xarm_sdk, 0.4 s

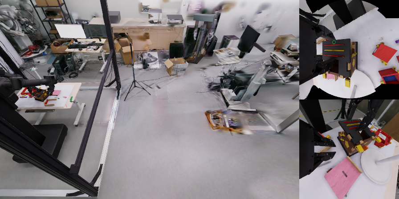R 356 -161 69, -10 55 -83, 67 -58 -46, 23. L 333 -10 120, -7 -25 -97, 96 -29 1, 81. Camera -1253 -1711 1713, 67 -1 -74, -2 -100 0
right.set_servo_cartesian([356.3, -160.8, 68.8, -150.8, -18.0, 39.1])
right.set_gripper_position(178)
left.set_servo_cartesian([333.0, -10.4, 119.6, 179.6, 14.9, 73.0])
left.set_gripper_position(638)

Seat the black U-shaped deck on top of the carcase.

right.set_servo_cartesian([356.5, -160.8, 69.1, -150.7, -18.0, 39.1])
right.set_gripper_position(184)
left.set_servo_cartesian([333.1, -10.6, 114.8, 179.7, 14.9, 73.0])
left.set_gripper_position(311)
